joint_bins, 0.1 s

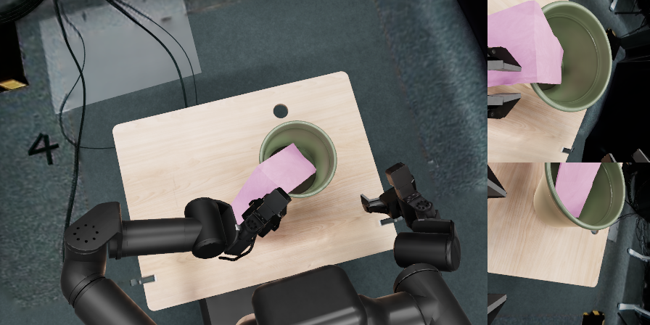R joints 36 -8 -18 -147 23 65 50, 262 -327 225, 55 15 -82, 29 -96 2, 107. L joints -75 36 -117 -124 84 21 39, 279 -51 218, 31 -56 -77, -87 -49 0, 29. Camera 184 63 1457, 18 -4 -98, -24 -97 0

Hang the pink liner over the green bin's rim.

128 128 128 128 128 128 128 255 122 134 129 117 134 132 131 95
